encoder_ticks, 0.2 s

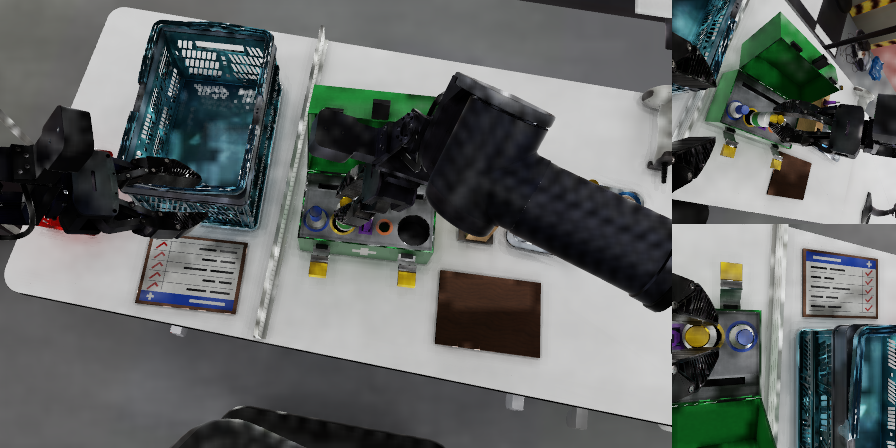R joints -67 -24 82 -92 -25 53 43, 446 33 152, -1 42 -91, 100 3 0, 19. L joints 26 86 6 -122 52 15 -32, 381 223 260, 29 -71 -65, -92 -39 1, 45. Camera 149 3 913, 33 5 -94, 15 -99 0
1283,1773,2985,997,1758,2656,2542,19,2346,3030,2120,656,2645,2223,1685,45

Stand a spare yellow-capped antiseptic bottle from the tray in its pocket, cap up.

1288,1778,2988,1005,1761,2651,2539,7,2346,3030,2120,656,2645,2223,1685,45
